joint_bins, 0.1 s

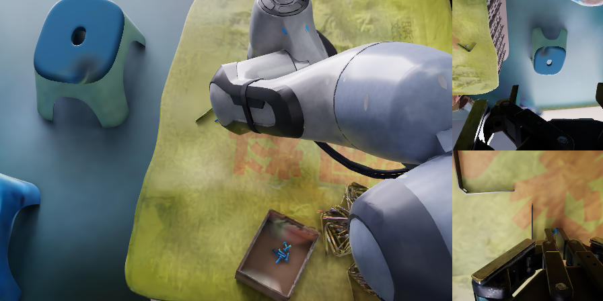R joints 28 36 -3 -106 4 142 -21, 582 -36 9, -1 0 -100, -69 73 1, 11. L joints 4 -63 7 -158 2 125 8, 349 361 394, 48 -1 -88, 1 100 -1, 88. Camera 70 3 950, 43 3 -90, 7 -100 0

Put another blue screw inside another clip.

128 129 128 129 128 128 128 7 128 128 128 128 128 128 128 255
